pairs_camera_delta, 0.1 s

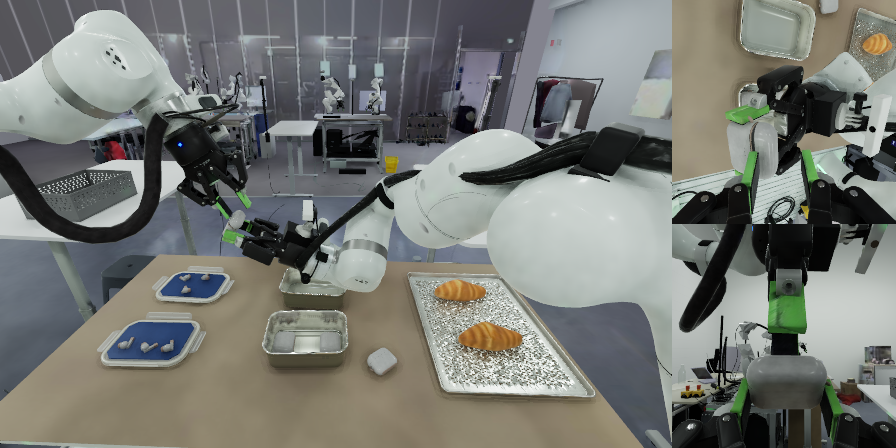R -217 9 610, -89 -35 -28, -11 -43 90, 60. L -199 -34 590, 45 78 44, 89 -45 -11, 36. Camera 575, 1 -90 -44

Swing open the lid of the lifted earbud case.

R: position x=+0 y=-1 z=-2 rotation rx=+0.1 ry=-0.1 rz=+0.1 grip=-40 | L: position x=+14 y=-4 z=+0 rotation rx=+0.0 ry=+0.1 rz=-0.3 grip=+1
